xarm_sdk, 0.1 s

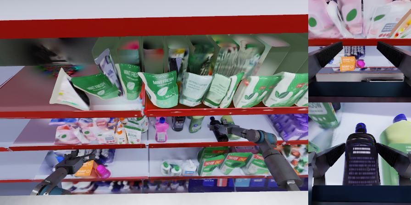R 656 -415 13, 70 8 -71, 12 -99 0, 81. L 456 386 67, 76 0 -65, 0 -100 0, 92. Base. Camera 49 -1 848, 71 0 -71, -1 -100 -1
right.set_servo_cartesian([656.4, -414.7, 13.4, 179.6, -44.4, 7.2])
right.set_gripper_position(740)
left.set_servo_cartesian([455.7, 385.8, 67.4, 179.8, -49.3, 0.1])
left.set_gripper_position(842)
base.move(0.0, 0.0, 0.0)

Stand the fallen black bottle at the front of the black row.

right.set_servo_cartesian([656.2, -414.6, 13.4, 179.6, -44.5, 7.3])
right.set_gripper_position(698)
